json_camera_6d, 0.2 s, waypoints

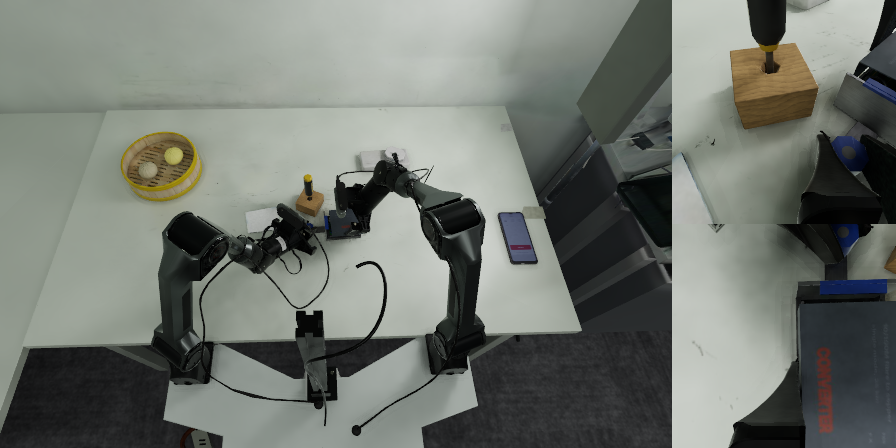R 36 -9 1081, -41 49 77, -11 -86 49, 73. L -76 10 1090, 53 -32 78, 78 55 -30, 24. Camera 972, 1 -50 -87
{"right": {"position": [0.036, -0.009, 1.081], "rotation": [-0.905, -0.114, -0.411, -0.115, -0.863, 0.491], "gripper": 0.073}, "left": {"position": [-0.076, 0.010, 1.090], "rotation": [0.336, -0.771, -0.541, 0.777, 0.552, -0.304], "gripper": 0.024}}

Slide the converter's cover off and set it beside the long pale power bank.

{"right": {"position": [0.046, -0.034, 1.059], "rotation": [-0.904, -0.122, -0.409, -0.105, -0.866, 0.490], "gripper": 0.033}, "left": {"position": [-0.076, 0.010, 1.090], "rotation": [0.335, -0.772, -0.541, 0.777, 0.551, -0.305], "gripper": 0.000}}
